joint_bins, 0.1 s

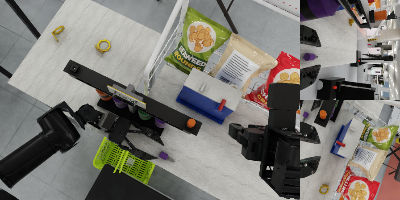R joints -75 -53 60 -119 -161 52 -88, 418 -124 298, 37 15 -91, 39 -92 1, 30. L joints 9 34 -16 -100 13 -7 -65, 291 40 75, 4 -97 -26, -100 -4 -1, 43. Camera 208 27 975, 23 12 -96, 46 -89 0

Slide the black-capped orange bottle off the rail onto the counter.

128 128 128 128 128 128 128 80 154 130 144 114 133 122 145 169
